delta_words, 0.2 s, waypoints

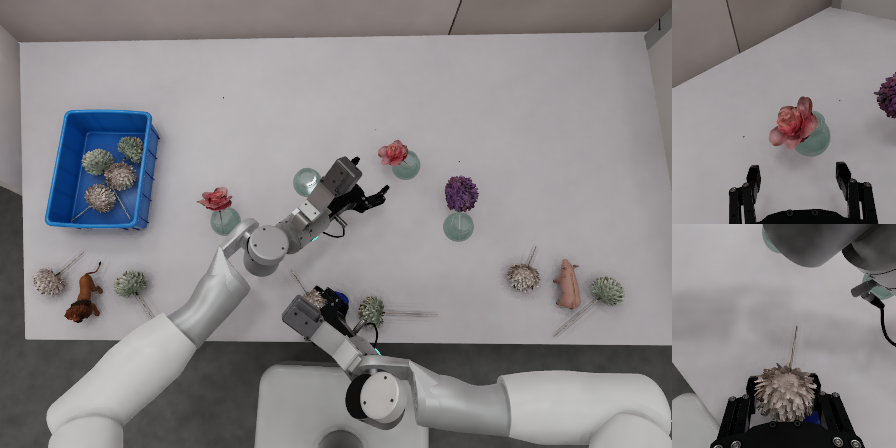R -44 825 68, -47 68 56, 63 -19 75, 47. L 62 811 305, 66 39 64, 70 0 -72, 72. Camera 895, 0 97 25, 100 0 0

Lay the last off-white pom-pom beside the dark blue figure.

R left 11 down 17 tipnear 1 close 29 L left 4 up 6 ccw 1 open 1
